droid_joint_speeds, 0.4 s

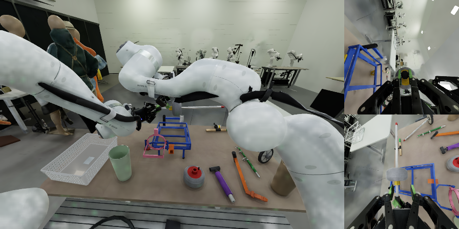R joints 36 45 37 -44 -61 70 145, 554 31 294, 37 -48 -80, -92 -7 -38, 52. L joints 23 0 -45 -136 -157 130 73, 600 95 235, 76 -65 1, 0 3 100, 23. Camera -102 -27 571, 88 4 -47, 6 -100 1

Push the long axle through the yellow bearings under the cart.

[0.00, 0.00, 0.00, 0.00, 0.00, 0.00, 0.00, 0.38, 0.13, -0.06, 0.15, -0.15, 0.46, -0.11, -0.23, 1.00]
